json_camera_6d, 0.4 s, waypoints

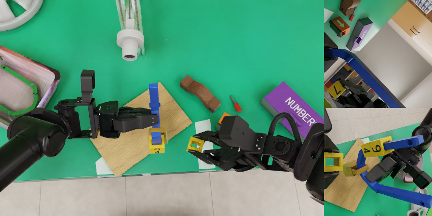R 84 90 785, -73 0 68, 31 -89 33, 30. L -23 25 858, 100 -5 2, 4 44 -90, 12. Camera 978, 0 -33 -94
{"right": {"position": [0.084, 0.090, 0.785], "rotation": [-0.606, -0.457, -0.651, 0.314, -0.889, 0.332], "gripper": 0.030}, "left": {"position": [-0.023, 0.025, 0.858], "rotation": [-0.038, -0.897, -0.440, 0.042, 0.438, -0.898], "gripper": 0.012}}

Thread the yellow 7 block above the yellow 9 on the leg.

{"right": {"position": [0.086, 0.051, 0.688], "rotation": [-0.633, -0.345, -0.693, 0.140, -0.932, 0.335], "gripper": 0.016}, "left": {"position": [-0.023, 0.025, 0.858], "rotation": [-0.038, -0.897, -0.441, 0.042, 0.439, -0.897], "gripper": 0.000}}
